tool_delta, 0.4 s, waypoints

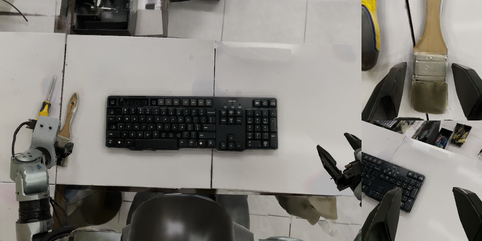R 285 645 8, -33 60 73, 92 5 38, 52. L -311 862 13, 9 94 32, 97 -1 -24, 49. Camera 878, -1 100 8, 100 1 0

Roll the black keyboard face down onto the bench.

R461509576517472524497 L511500472501501501502
